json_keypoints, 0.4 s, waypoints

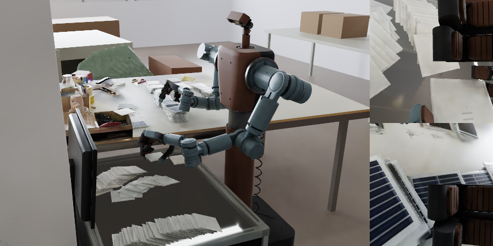R 280 -425 156, 56 -2 -83, 47 83 29, 145, tips -79 -43 124, -125 -204 91, -100 -217 86, -14 -81 62, 5 -92 52. L 503 104 53, 34 23 -91, 61 -79 3, 78, tips -70 66 112, -97 172 112, -61 156 114, -12 83 61, 8 92 53. Camera 942 1738 838, -32 -88 -34, -94 34 0
{"right": {"points": [212.8, -422.5, 255.7, 241.0, -493.7, 132.0, 318.6, -356.9, 180.3], "thumb": [-78.8, -42.7, 123.6], "index": [-125.4, -203.6, 91.4], "middle": [-100.4, -216.8, 86.2], "ring": [-14.1, -81.5, 61.7], "little": [5.4, -91.7, 52.5]}, "left": {"points": [462.0, 76.9, 162.7, 532.9, 65.2, 54.8, 473.3, 143.3, 51.9], "thumb": [-69.7, 66.0, 111.9], "index": [-97.4, 171.9, 111.9], "middle": [-61.2, 156.4, 113.5], "ring": [-12.1, 82.6, 60.9], "little": [8.2, 91.7, 52.9]}}

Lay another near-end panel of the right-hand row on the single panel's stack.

{"right": {"points": [212.7, -422.4, 255.6, 241.1, -493.5, 132.0, 318.5, -357.1, 180.2], "middle": [-100.6, -217.1, 85.9], "little": [5.4, -91.8, 52.7]}, "left": {"points": [388.2, 71.8, 156.8, 449.7, 48.7, 46.0, 406.6, 131.6, 44.2], "thumb": [-70.2, 65.9, 112.1], "index": [-97.6, 172.1, 111.8], "middle": [-61.3, 156.6, 113.5]}}
